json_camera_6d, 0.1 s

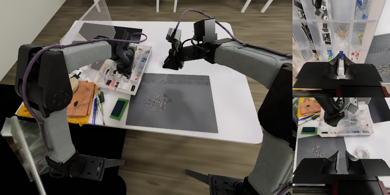R 91 -160 573, -83 -2 56, 30 -86 42, 22. L -99 -126 675, 17 8 98, 95 24 -19, 12. Camera 564, -7 -46 -89
{"right": {"position": [0.091, -0.160, 0.573], "rotation": [-0.468, -0.518, -0.716, 0.304, -0.855, 0.420], "gripper": 0.022}, "left": {"position": [-0.099, -0.126, 0.675], "rotation": [0.248, -0.968, 0.039, 0.954, 0.236, -0.187], "gripper": 0.012}}

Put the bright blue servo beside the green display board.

{"right": {"position": [0.091, -0.160, 0.573], "rotation": [-0.467, -0.518, -0.716, 0.305, -0.855, 0.420], "gripper": 0.022}, "left": {"position": [-0.104, -0.151, 0.617], "rotation": [0.242, -0.970, 0.040, 0.956, 0.230, -0.184], "gripper": 0.000}}
